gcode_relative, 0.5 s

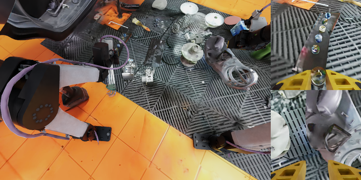R 456 -378 165, 41 -4 -91, -9 -100 0, 27. L 462 246 78, 87 -2 -50, -1 -100 2, 17. Camera 75 68 565, 30 5 -95, 7 -100 -3

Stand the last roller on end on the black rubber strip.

T1 G91 G1 X-4.8 Y7.8 Z2.9 A0.2 B-0.2 C-0.1 S27.3
T2 G91 G1 X4.7 Y1.6 Z-16.9 A0.5 B-0.2 C-0.2 S0.0
